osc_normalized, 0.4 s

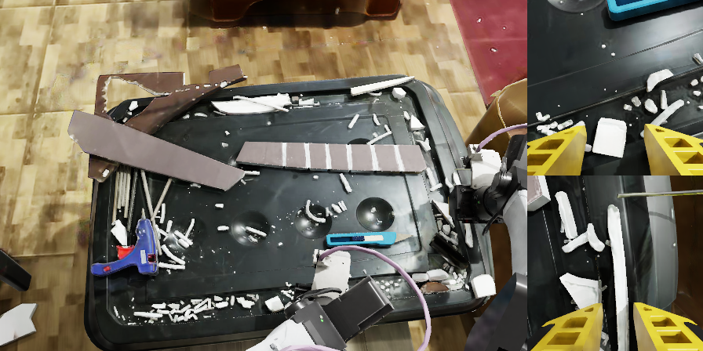R 419 -346 34, 32 1 -95, 1 -100 -1, 23. L 246 -69 24, 49 -8 -87, -15 -99 0, 45. Camera 71 17 866, 44 2 -90, 2 -100 -2

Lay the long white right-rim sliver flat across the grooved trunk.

[-0.001, 0.001, -0.008, 0.000, 0.000, 0.000, 0.51, -0.002, 0.001, 0.002, 0.000, 0.000, 0.000, 0.06]
